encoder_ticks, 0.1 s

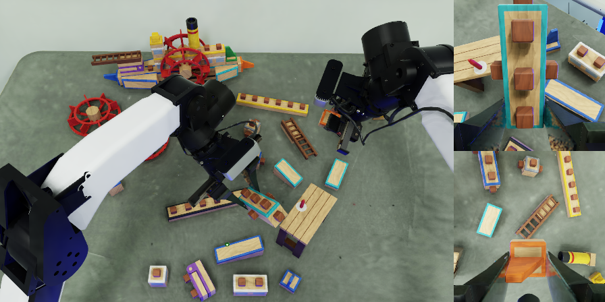R joints 10 104 105 -61 -10 -58, 443 -206 205, 41 24 -88, 87 -38 30, 31. L joints -35 127 120 -77 39 103, 311 -49 140, -32 -56 -76, -69 69 -22, 31. Camera 5 -8 708, 58 0 -81, 1 -100 0
2158,3235,3237,1353,1929,1386,31,1644,3492,3412,1176,2493,3216,31

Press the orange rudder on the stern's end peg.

2189,3150,3154,1388,1911,1302,0,1644,3492,3412,1176,2493,3216,0
